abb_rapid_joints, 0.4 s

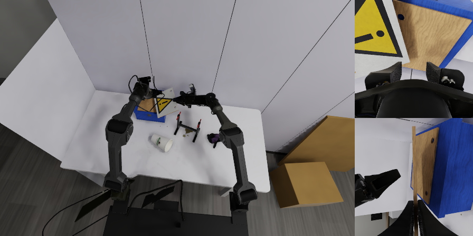R joints 19 144 -128 74 58 -14, 512 71 183, 15 93 -34, 9 -36 -93, 4. L joints -11 118 -103 4 48 -21, 529 225 184, 48 -3 -87, -14 98 -11, 42. Camera -171 22 1090, 52 2 -85, 8 -100 2
T_ROB_R: MoveAbsJ [19.2,144.4,-128.2,73.5,57.8,-13.8], vmax, fine, tool0;
T_ROB_R: g_MoveTo 4.5;
T_ROB_L: MoveAbsJ [-10.7,118.1,-103.4,3.7,48.4,-21.2], vmax, fine, tool0;
T_ROB_L: g_MoveTo 41.5;

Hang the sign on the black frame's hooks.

T_ROB_R: MoveAbsJ [24.9,118.9,-104.7,46.1,62.3,-19.5], vmax, fine, tool0;
T_ROB_R: g_MoveTo 0.0;
T_ROB_L: MoveAbsJ [-11.7,120.1,-105.8,5.4,48.4,-21.7], vmax, fine, tool0;
T_ROB_L: g_MoveTo 40.7;
